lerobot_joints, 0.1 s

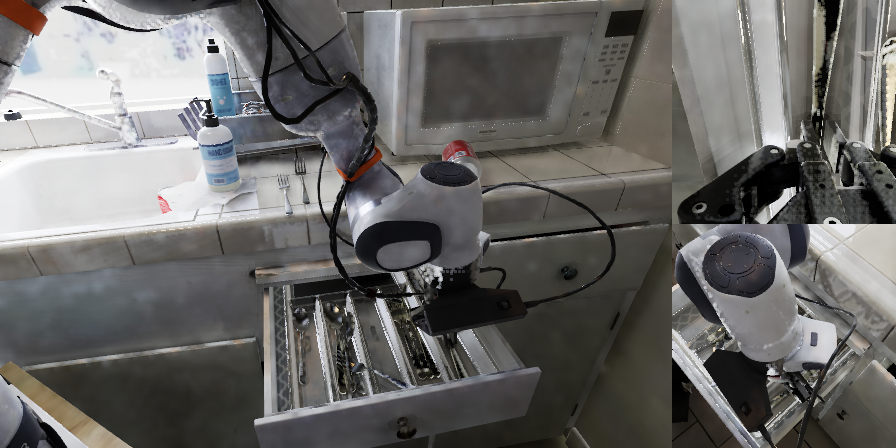R joints -21 41 -10 -116 30 166 -91, 518 -343 -210, 16 -8 -98, -53 84 -15, 14. Camera 13 -414 311, 75 44 -50, 48 -87 -4
{"j1.pos": -21.2, "j2.pos": 40.7, "j3.pos": -10.1, "j4.pos": -116.2, "j5.pos": 29.8, "j6.pos": 165.6, "j7.pos": -90.8, "grip.pos": 16}

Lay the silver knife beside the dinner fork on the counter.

{"j1.pos": -21.8, "j2.pos": 41.6, "j3.pos": -9.6, "j4.pos": -115.6, "j5.pos": 29.9, "j6.pos": 166.1, "j7.pos": -91.1, "grip.pos": 17}
